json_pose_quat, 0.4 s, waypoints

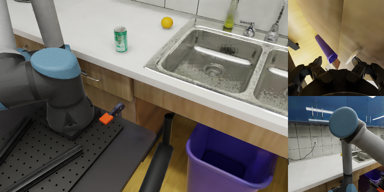R 261 218 -141, 43 -74 -52, 77 1 63, 85. Camera -345 -482 586, 63 37 -68, 51 -86 0
{"arm": {"position": [0.261, 0.218, -0.141], "rotation": [0.488, 0.703, 0.515, -0.051], "gripper": 0.085}}

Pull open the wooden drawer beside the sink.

{"arm": {"position": [0.226, 0.220, -0.140], "rotation": [0.488, 0.704, 0.510, -0.082]}}
